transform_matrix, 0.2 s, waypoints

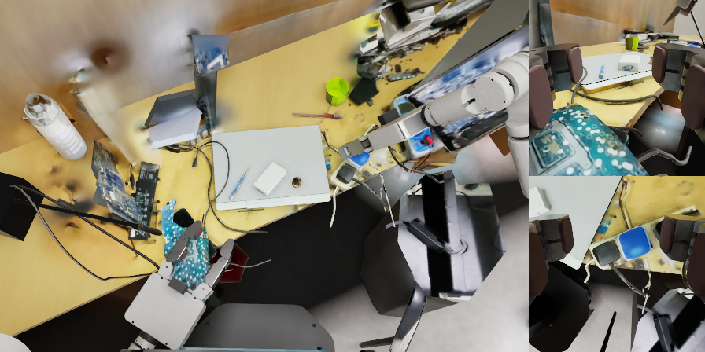R 597 -253 169, 24 29 -93, 51 -85 -14, 101. L 367 117 82, 88 -47 -2, -47 -88 0, 84. Camera 73 -18 1241, 37 1 -93, 2 -100 0
right matrix: 0.824 0.515 0.236 0.597 0.445 -0.846 0.294 -0.253 0.351 -0.137 -0.926 0.169; gripper: 0.101
left matrix: 0.016 -0.474 0.880 0.367 -0.009 -0.880 -0.474 0.117 1.000 0.000 -0.018 0.082; gripper: 0.084

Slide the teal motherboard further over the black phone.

left matrix: 0.014 -0.473 0.881 0.353 -0.005 -0.881 -0.473 0.119 1.000 0.002 -0.015 0.082; gripper: 0.082
